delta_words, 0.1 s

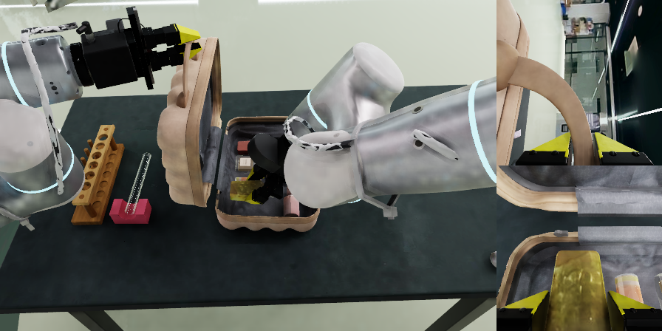R -8 625 466, -59 81 3, 5 0 100, 45. L -104 322 550, 94 2 35, 3 -100 -2, 14. Camera 699, -2 76 65, 100 3 0

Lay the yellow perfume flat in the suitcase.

R down 2 near 1 tipaway 0 close 45 L right 0 tipaway 0 close 14
